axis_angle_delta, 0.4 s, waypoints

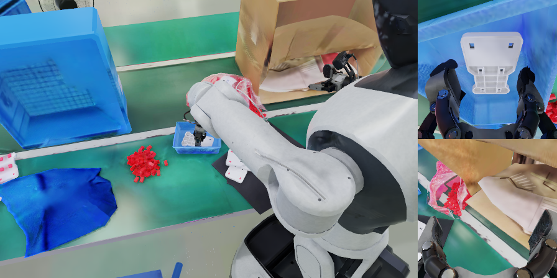R 358 -348 215, 94 24 -24, 25 -97 -1, 120. L 506 108 29, 4 3 -100, -58 82 0, 77. Camera -57 514 976, 46 -37 -81, -62 -79 0

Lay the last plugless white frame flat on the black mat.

left position: 0.0 0.2 -1.5; rotation: 0.77 -0.63 0.07 0.5; gripper: 4.5
